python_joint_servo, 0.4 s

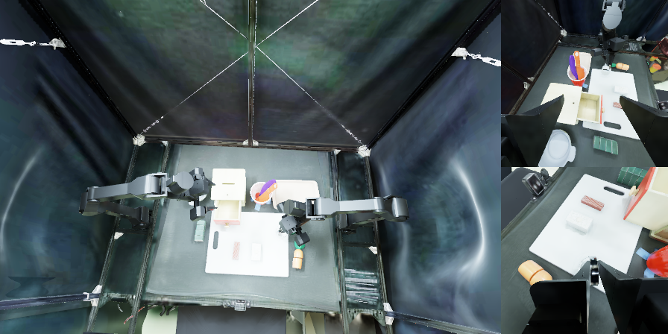R joints 7 69 43 -33 -17 -25, -37 -169 101, -27 50 -82, 89 46 -1, 9. L joints -1 72 79 -49 0 -1, 47 111 290, 10 -74 -67, -99 -15 1, 86. Camera -237 -34 1233, 40 1 -92, 2 -100 0
right.servo_j([0.123, 1.201, 0.748, -0.582, -0.291, -0.438])
right.gripper.move(0.009)
left.servo_j([-0.011, 1.262, 1.387, -0.857, -0.006, -0.016])
left.gripper.move(0.086)

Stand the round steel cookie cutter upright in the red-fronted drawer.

right.servo_j([0.137, 1.383, 1.085, -0.648, -0.233, -0.316])
right.gripper.move(0.000)
